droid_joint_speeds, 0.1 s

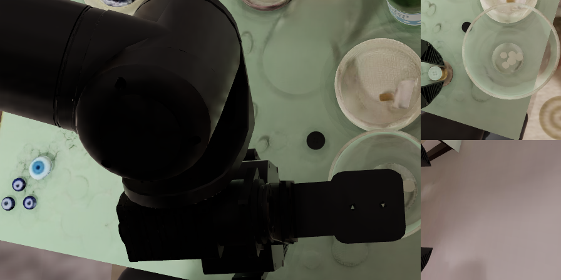R joints 9 -9 -17 -116 10 46 39, 471 -348 167, 79 19 -59, 24 -97 2, 94. L joints -54 13 -102 -97 104 68 55, 173 -12 33, 1 0 -100, -97 -26 -1, 19. Camera 183 -173 859, 6 27 -96, 21 -94 -25

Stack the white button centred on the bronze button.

[0.00, 0.00, 0.00, 0.00, 0.00, 0.00, 0.00, 0.00, -0.01, -0.01, 0.00, 0.02, -0.01, 0.00, -0.03, 0.85]
